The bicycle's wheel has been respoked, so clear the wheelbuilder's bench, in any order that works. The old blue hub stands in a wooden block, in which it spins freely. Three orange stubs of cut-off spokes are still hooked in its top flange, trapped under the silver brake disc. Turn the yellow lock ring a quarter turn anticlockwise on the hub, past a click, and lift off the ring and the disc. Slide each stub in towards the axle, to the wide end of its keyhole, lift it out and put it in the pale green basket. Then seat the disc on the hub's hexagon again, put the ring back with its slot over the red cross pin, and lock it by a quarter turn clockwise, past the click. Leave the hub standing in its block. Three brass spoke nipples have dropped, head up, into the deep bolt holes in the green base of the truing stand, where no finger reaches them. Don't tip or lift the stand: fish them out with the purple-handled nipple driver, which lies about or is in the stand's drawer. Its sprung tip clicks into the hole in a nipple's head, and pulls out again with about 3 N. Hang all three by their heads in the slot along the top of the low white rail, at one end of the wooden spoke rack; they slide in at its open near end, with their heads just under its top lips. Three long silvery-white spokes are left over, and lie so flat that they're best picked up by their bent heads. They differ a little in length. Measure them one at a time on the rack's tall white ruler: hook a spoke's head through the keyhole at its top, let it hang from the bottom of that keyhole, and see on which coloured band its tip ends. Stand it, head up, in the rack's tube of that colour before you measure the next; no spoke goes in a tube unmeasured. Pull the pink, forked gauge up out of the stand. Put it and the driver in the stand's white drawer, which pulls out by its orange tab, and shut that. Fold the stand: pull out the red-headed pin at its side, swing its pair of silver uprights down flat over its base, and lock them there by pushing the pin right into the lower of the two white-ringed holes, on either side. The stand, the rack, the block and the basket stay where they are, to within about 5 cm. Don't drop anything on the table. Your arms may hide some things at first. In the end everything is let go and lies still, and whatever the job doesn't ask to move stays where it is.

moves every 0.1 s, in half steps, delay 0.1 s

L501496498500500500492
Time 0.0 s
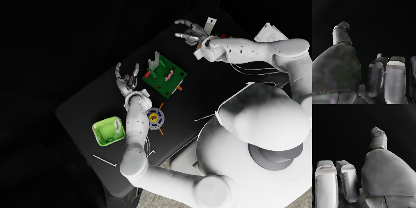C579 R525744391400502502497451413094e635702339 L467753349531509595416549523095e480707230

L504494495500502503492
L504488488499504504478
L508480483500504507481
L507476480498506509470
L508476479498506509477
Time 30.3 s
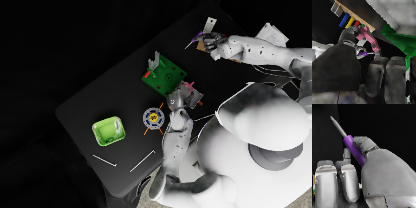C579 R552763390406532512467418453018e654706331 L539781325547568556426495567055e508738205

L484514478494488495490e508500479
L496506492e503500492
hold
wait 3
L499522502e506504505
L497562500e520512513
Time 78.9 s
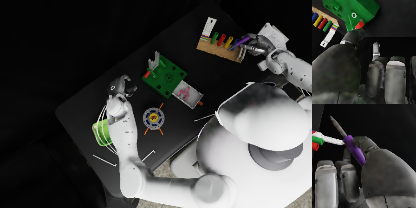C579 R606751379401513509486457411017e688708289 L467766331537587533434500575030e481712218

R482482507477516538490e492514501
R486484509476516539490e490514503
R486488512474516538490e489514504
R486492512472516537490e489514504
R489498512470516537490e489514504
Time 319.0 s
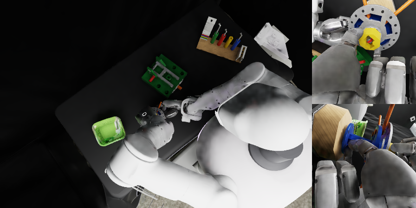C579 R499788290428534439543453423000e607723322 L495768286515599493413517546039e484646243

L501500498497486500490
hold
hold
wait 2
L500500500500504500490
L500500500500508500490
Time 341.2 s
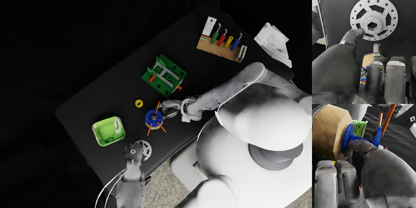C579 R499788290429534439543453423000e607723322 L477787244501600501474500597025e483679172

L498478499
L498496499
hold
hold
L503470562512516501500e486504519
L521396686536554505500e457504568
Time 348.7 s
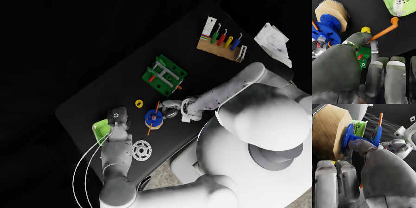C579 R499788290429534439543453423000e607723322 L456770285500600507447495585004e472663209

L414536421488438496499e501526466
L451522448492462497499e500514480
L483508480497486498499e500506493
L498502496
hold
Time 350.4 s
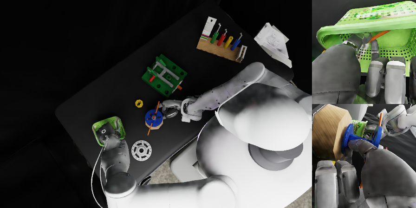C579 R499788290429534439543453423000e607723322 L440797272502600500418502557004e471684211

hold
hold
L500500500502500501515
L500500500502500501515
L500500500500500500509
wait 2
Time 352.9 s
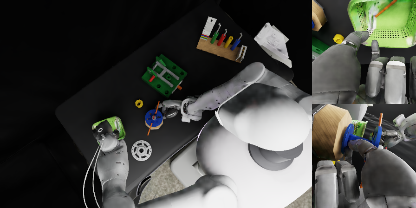C579 R499788290429534439543453423000e607723322 L444775273508600501417506555013e472671198

L578492509503484470500e500478507
L586488505500482467500e501476506
L591488498496482465500e501474506
L589486494496480465500e502474504
L580484490494482468500e503476502
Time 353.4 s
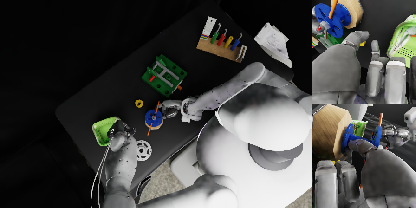C579 R499788290429534439543453423000e607723322 L468773273538592504415533541013e472666199

L566486489494484475500e503478502
L548488489494486481500e503484502
L528492493497492488500e502490501
L510498497e500496500
hold
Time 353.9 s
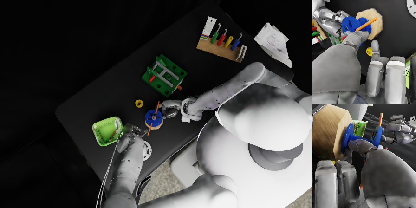C579 R499788290429534439543453423000e607723322 L481770271554584506418550528013e473662200

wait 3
L514514501e497508510
L544542498502502501500e491522526
L550548493e491528528
L525524494e496514512
L504506498
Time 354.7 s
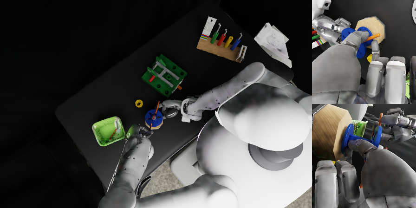C579 R499788290429534439543453423000e607723322 L489777270554584506419550530014e472665203

hold
hold
hold
L500500500500500500485
L500500500500500500485
hold
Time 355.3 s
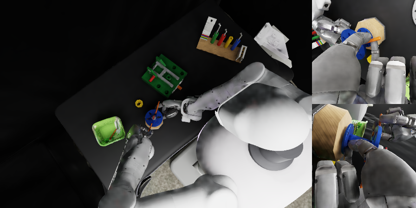C579 R499788290429534439543453423000e607723322 L489777270554584506419550530004e472665204

hold
hold
L500500503
L502500507
L504498508
L503496510
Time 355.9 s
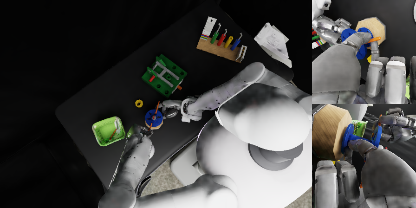C579 R499788290429534439543453423000e607723322 L489777271554584506419550530004e472665204

L502498507
L502496507
L502494507e501488516
L502492504e502486514
L500488503
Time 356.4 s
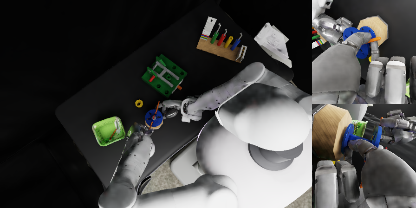C579 R499788290429534439543453423000e607723322 L490776273554584506419550530004e472663206

L500482503
L499478502
L499486502
L500496500
hold
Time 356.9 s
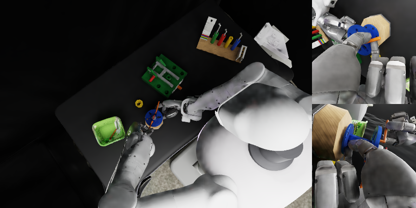C579 R499788290429534439543453423000e607723322 L490773273554584506419550530004e472661205

hold
hold
L500502503
L501504506
L502504504
L502500504
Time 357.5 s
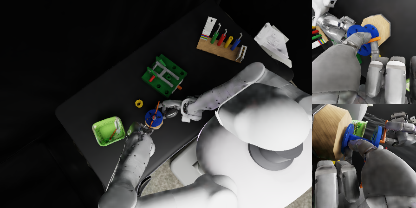C579 R499788290429534439543453423000e607723322 L490773273554584506419550530004e472661206

L501498506
L502496507e501488518
L502496507e501486518
L502494507
L502494507
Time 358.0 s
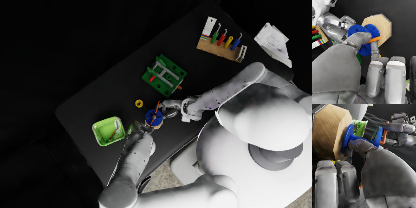C579 R499788290428534439543453423000e607723322 L490773274554584506419550529004e472660208

L501492506
L500490503
L500494503
Le501492508
Le501492508
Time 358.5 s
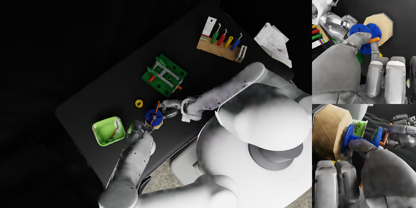C579 R499788290428534439543453423000e607723322 L491771275554584506419550529004e472659208

hold
hold
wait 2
L498496493
L497492488
L497492488
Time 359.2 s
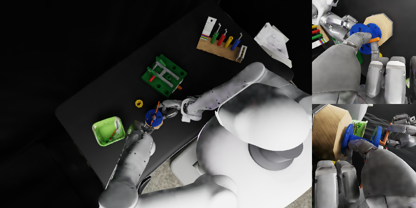C579 R499788290429534439543453423000e607723322 L490771274554584506419550530004e473658207

L494494491
L494472488
L495450484
L496468492e512470484
L497490500e504486505
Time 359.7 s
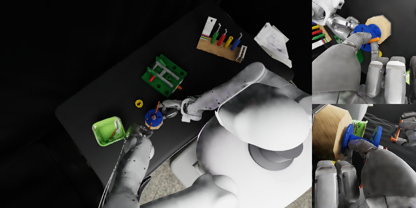C579 R499788290429534439543453423000e607723322 L489764270554584506419550530004e475654201

hold
hold
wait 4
L474510501500500507498e498504506
L410528503500504527498e494512518
L345544504501512548498e489520532
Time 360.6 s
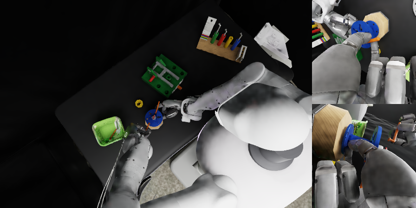C579 R499788290429534439543453423000e607723322 L483765271549587506416545530004e475653203

L313546502500518560498e487530540
L320536500496522559498e489534542
L356524499494522548498e492532534
L413514500496514529498e494522521
L471506498499504512498e498510509
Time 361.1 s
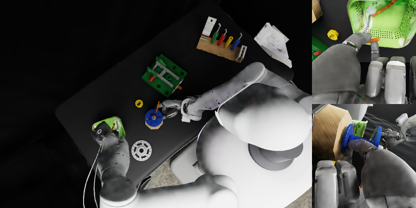C579 R499788290429534439543453423000e607723322 L440774271502600500411502545004e472660211

hold
hold
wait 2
L499510502e498508503
L496532505e496528512
L496558505500502500498e493550520
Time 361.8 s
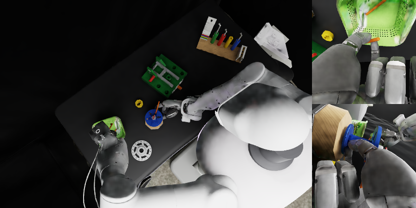C579 R499788290429534439543453423000e607723322 L437776272499600500411499546004e472663213

L502578501e493566522
L506584495e497570518
L507574490e500562513
L507550490e502540507
L505520494e502516501
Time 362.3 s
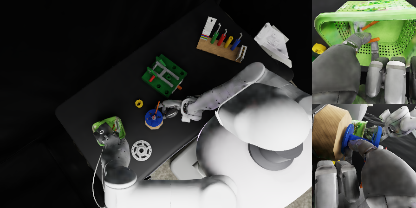C579 R499788290429534439543453423000e607723322 L437794272499600500412499547004e471678217

L501504498
hold
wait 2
L500500500500500497514
L500500500500498500514
L501500498500498500508
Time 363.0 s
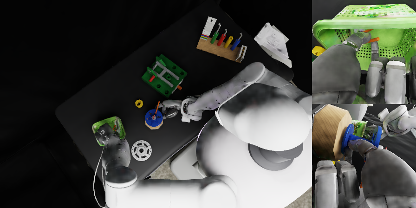C579 R499788290429534439543453423000e607723322 L438796271500600500412500547008e471680217

hold
hold
hold
hold
L500492500
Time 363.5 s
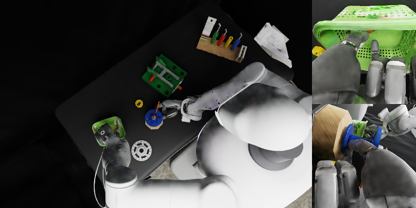C579 R499788290429534439543453423000e607723322 L438796271500600500411500546013e471678217

L500482500
L498462499
L497446500
L498432503
L499426502
